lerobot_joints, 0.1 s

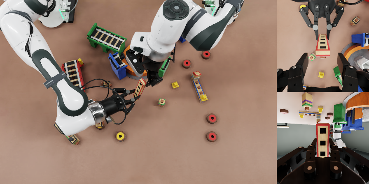R joints 9 63 25 -63 52 102 60, 562 -3 178, -50 82 -27, -86 -52 0, 31. L joints -27 22 -18 -92 3 127 16, 538 36 307, 13 -22 -97, -87 -49 0, 58. Camera 859 22 1059, -33 -1 -94, 0 100 -1
{"right_j1.pos": 8.8, "right_j2.pos": 63.4, "right_j3.pos": 25.2, "right_j4.pos": -62.7, "right_j5.pos": 52.4, "right_j6.pos": 101.6, "right_j7.pos": 60.0, "right_grip.pos": 36, "left_j1.pos": -26.8, "left_j2.pos": 22.3, "left_j3.pos": -18.3, "left_j4.pos": -91.7, "left_j5.pos": 3.3, "left_j6.pos": 126.6, "left_j7.pos": 16.0, "left_grip.pos": 66}

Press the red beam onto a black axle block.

{"right_j1.pos": 8.8, "right_j2.pos": 63.4, "right_j3.pos": 25.2, "right_j4.pos": -62.7, "right_j5.pos": 52.4, "right_j6.pos": 101.6, "right_j7.pos": 60.0, "right_grip.pos": 0, "left_j1.pos": -27.2, "left_j2.pos": 24.1, "left_j3.pos": -18.0, "left_j4.pos": -92.0, "left_j5.pos": 4.0, "left_j6.pos": 128.6, "left_j7.pos": 15.2, "left_grip.pos": 65}
